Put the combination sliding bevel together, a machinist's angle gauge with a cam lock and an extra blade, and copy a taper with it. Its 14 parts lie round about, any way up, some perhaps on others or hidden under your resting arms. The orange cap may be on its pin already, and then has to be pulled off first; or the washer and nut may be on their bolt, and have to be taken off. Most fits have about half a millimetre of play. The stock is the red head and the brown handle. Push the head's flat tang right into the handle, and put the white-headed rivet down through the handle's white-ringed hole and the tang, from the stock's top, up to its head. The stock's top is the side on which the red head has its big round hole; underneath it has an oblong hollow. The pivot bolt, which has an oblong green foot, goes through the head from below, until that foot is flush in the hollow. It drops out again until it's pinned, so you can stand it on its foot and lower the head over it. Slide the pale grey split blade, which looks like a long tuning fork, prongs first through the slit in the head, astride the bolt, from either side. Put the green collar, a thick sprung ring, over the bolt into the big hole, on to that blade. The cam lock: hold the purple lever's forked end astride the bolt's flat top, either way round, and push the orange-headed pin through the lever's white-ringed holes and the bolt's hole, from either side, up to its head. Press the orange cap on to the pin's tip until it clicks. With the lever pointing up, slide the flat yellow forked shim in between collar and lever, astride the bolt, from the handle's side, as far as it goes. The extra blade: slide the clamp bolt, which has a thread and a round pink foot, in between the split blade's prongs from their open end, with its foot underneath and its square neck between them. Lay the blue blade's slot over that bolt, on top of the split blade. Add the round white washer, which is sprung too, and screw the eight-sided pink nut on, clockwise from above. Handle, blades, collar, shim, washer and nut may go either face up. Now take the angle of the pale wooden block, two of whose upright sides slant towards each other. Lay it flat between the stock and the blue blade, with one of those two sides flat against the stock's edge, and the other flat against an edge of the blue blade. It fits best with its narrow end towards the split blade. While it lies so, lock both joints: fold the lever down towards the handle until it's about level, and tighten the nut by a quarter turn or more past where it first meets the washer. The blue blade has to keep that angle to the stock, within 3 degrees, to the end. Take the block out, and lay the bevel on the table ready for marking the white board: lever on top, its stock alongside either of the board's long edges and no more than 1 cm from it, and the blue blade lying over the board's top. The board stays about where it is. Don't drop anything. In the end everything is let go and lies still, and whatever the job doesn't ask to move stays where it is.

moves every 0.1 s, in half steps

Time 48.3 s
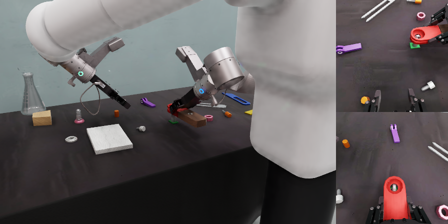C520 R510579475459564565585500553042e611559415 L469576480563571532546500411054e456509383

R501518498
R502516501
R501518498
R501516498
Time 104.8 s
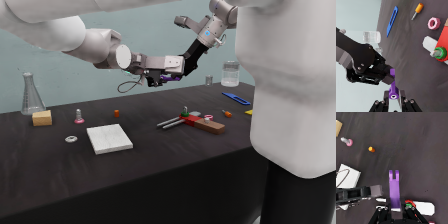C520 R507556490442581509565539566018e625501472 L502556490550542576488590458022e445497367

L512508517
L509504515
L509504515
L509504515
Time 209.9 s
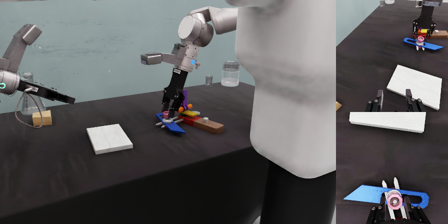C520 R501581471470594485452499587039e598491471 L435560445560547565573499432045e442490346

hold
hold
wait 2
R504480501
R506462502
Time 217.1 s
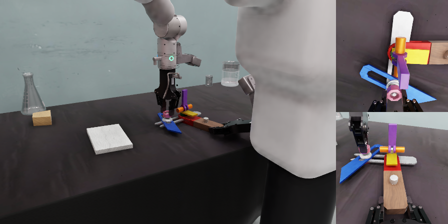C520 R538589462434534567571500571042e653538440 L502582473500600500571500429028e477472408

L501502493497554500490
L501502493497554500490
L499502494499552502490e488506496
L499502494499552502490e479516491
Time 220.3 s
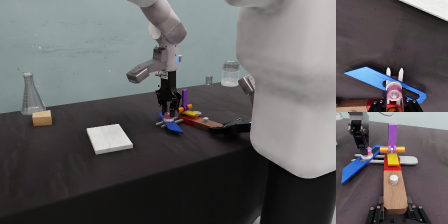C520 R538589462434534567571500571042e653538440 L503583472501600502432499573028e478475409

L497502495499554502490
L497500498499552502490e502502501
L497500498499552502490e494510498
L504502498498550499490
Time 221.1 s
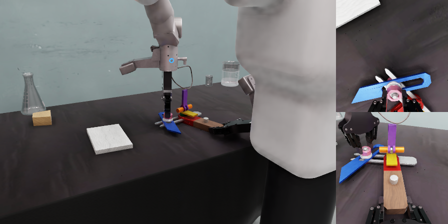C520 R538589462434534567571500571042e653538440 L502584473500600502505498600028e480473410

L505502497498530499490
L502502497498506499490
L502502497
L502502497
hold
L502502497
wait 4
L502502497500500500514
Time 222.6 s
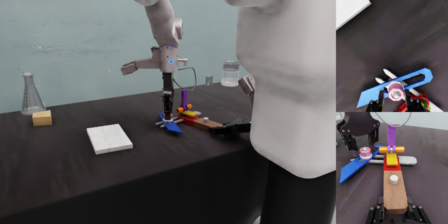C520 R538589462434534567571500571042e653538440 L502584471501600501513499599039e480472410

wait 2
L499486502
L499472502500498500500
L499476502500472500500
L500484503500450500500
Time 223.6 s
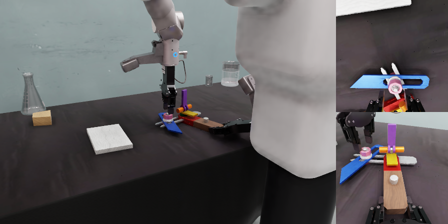C520 R538589462434534567571500571042e653538440 L502579472500600501466499594039e478472409

L500500500501448498500e476528491
L501500498500436500500e475536490
L508502496500432497500
L507500498500434497500
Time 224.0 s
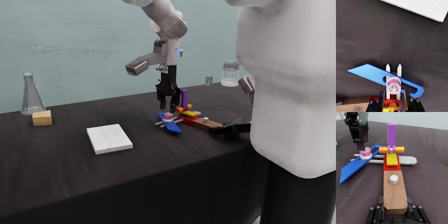C520 R538589462434534567571500571042e653538440 L502579472498600501432498573039e474478408

L504500498500434497500
L506500499501432496500e498494499
L494498501500426500500
L490496500499418504500
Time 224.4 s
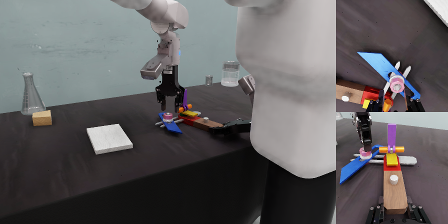C520 R538589462434534567571500571042e653538440 L504579472501600502407500536039e472480406

L490496497498408503500e516450505
L485496493495400503500e519446505
L479496491495394506500e513456503
L477498490492394507500e502472497
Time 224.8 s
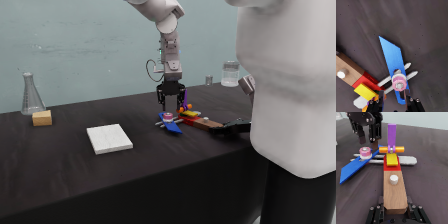C520 R538589462434534567571500571042e653538440 L505579473502600503401502485039e473475407

L480498487492400507500
L489498488495414503500
L495498496499458502500
L497500500500492500500
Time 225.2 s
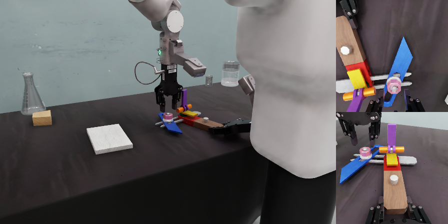C520 R538589462434534567571500571042e653538440 L503579472499600500419499442039e473473406

hold
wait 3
L499508502501498498500
L498514503501496498500
L497518500501494498500
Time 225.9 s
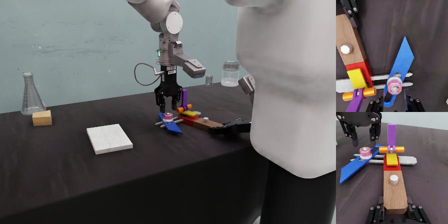C520 R538589462434534567571500571042e653538440 L503580472500600501420500441039e473474406

L500514500
L498514499
L498516499
L500518497
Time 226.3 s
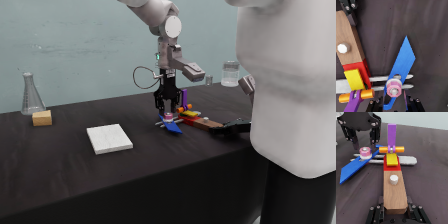C520 R538589462434534567571500571042e653538440 L502582473500600501420501439039e473476406

L502514497
L501508498e496516499
Le496514499
L503502500500500500460
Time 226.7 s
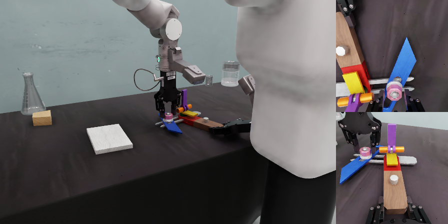C520 R538589462434534567571500571042e653538440 L503584472500600501420500440034e472478406

L500502500500500500460
L501502498500500500473
L501500498500500500473
L500500500500500500473
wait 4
L502500497500520500490
L504502495500538500490
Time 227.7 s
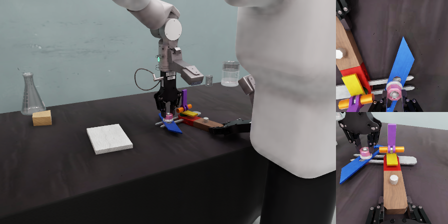C520 R538589462434534567571500571042e653538440 L503584472500600501415501448028e472478406

L502502494500544500490
L502502494499544502490
L505502491499544502490
L505502491500546500490e496512499
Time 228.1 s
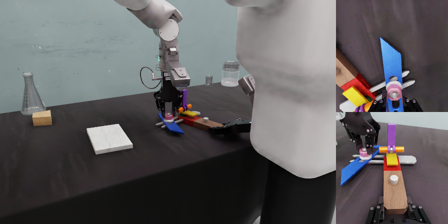C520 R538589462434534567571500571042e653538440 L503584472499600502402500479028e473478407

L506502489498546499490e494516498
L507504491497544498490
L505504494498524499490
L504502495
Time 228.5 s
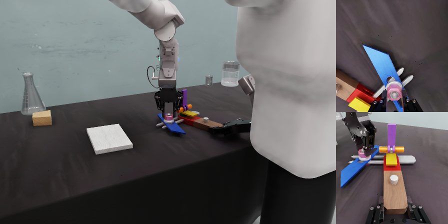C520 R538589462434534567571500571042e653538440 L503584471500600502400500503028e472480406

L504502495
L504502495
L504502495
L504502495
L502502497
L502502497
L502502497
L502502497
L505502494497522500490
L506504492497542500490
L506502492500548500490
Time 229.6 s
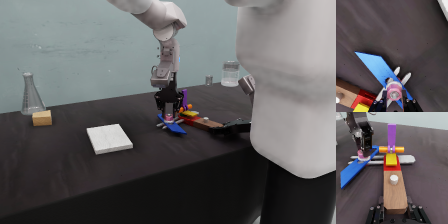C520 R538589462434534567571500571042e653538440 L503584470499600501403499523028e472481406

L508502493500548497490e503494502
L508502493497526498490e509486505
L502502494497506500490
L502502497
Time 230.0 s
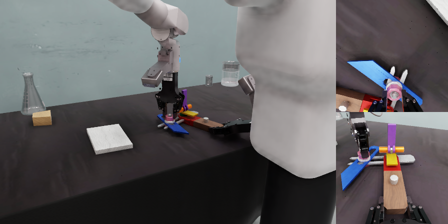C520 R538589462434534567571500571042e653538440 L504584469500600501408500538028e473481407

L502502497
L501502496
L501502496
L502502497
L502502497
L501502496
L501502496
L502502497500500500514
L502502497500500500514
L502502497500502500511
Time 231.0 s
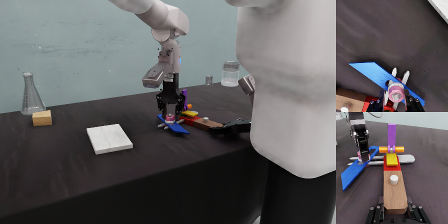C520 R538589462434534567571500571042e653538440 L505585469501600500408500538038e472481407

hold
hold
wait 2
L499480502
L497460500
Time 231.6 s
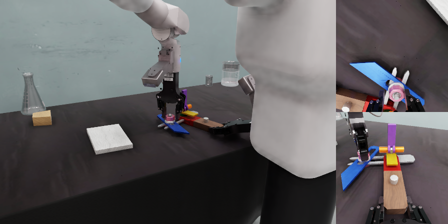C520 R538589462434534567571500571042e653538440 L504583468501600500408501539039e472479406

L498448503
L499446504e516438500
L500466503e518450504
L491486505
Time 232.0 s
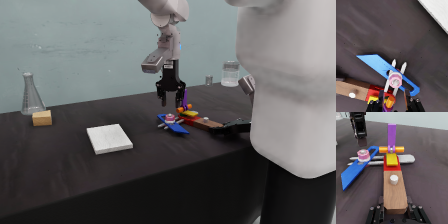C520 R538589462434534567571500571042e653538440 L504575469501600501408501538039e473471406

hold
hold
hold
L486500504503476502528
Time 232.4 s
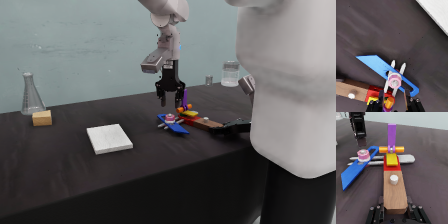C520 R538589462434534567571500571042e653538440 L504575469501600501406500535044e473470405

L469500506506454505528
L455498505508448503518
L451498504510448503500
L449498503510446503500
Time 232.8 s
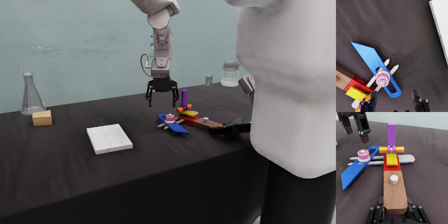C520 R538589462434534567571500571042e653538440 L497575470498600507400498497067e470467402

L450498501510446500500
L446498503511448499500e458512466
L445498502511448499500e451522461
L453500501511446493500
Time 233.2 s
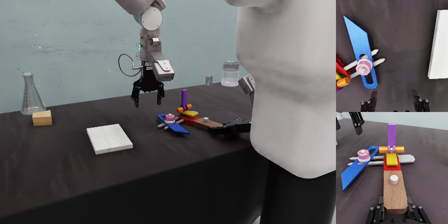C520 R538589462434534567571500571042e653538440 L486574472494599514409500459067e463468396

L453502501511448493500
L445502502512448494500
L443502501513446493500e463524463
L443502501512446492500e463528460
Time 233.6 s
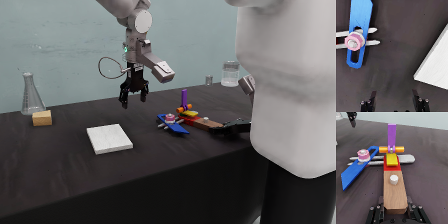C520 R538589462434534567571500571042e653538440 L474574473491597521432509427067e457471389

L445502502513448490500
L443502504513448490500
L440502501514448488500
L439502503514448488500
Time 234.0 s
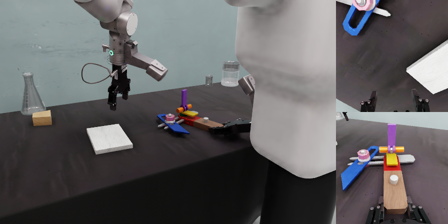C520 R538589462434534567571500571042e653538440 L464574474489596526461520410067e452474383

L438502501514448488500
L438502504516450487500
L435502505517450485500
L433502503515448484500
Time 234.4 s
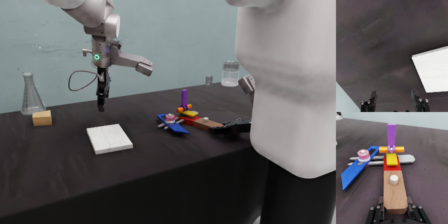C520 R538589462434534567571500571042e653538440 L449574475487593533503534406067e448479377

L433502503515448484500
L435500505515450484500
L436502503517450482500
L435502505518450484500e490538474
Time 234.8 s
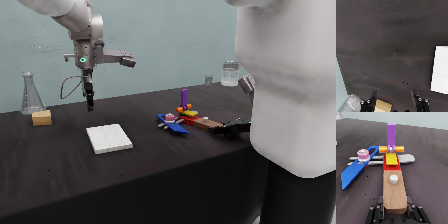C520 R538589462434534567571500571042e653538440 L438574476486591539537541417067e446483373

L435502502517450482500
L439504503517450478500
L438502504519452479500
L439502503519452479500
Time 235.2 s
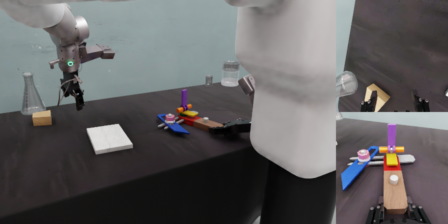C520 R538589462434534567571500571042e653538440 L424574478483587546572543445067e445491369

L440502501517452478500
L443502501517452478500
L443502501519454477500
L446504500520454475500
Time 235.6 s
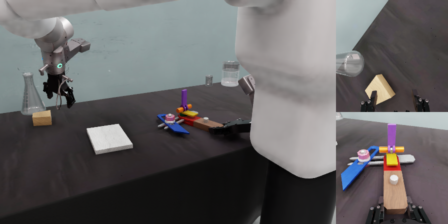C520 R538589462434534567571500571042e653538440 L413574479481584552592534479067e445496367

L444504499519452477500
L450504499520454475500
L455502502521456473500
L458504502520456472500
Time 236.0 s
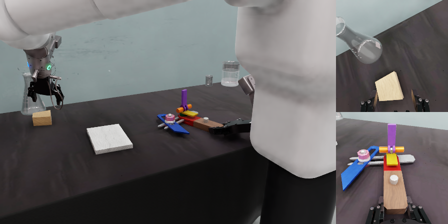C520 R538589462434534567571500571042e653538440 L404573479479580556598519511067e446501367

L460504502521456471500
L469520506516468480500
L476538511510480487500
L491530508503490492500
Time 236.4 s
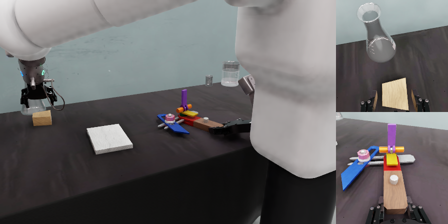C520 R538589462434534567571500571042e653538440 L397577481477576560594501535067e448507369

L497512500
hold
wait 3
L498512503
L498522506
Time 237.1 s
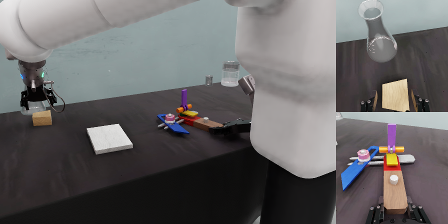C520 R538589462434534567571500571042e653538440 L396579482477576560593500537067e449508371

L499526504
L500520503
L498514503
L499514504
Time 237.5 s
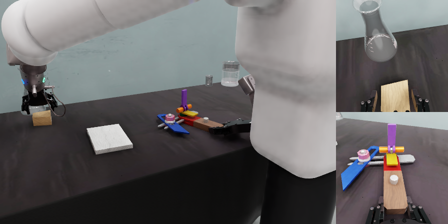C520 R538589462434534567571500571042e653538440 L396583482477576560593500537067e451509374

L499514504
L499516504
L499516504
L499510502
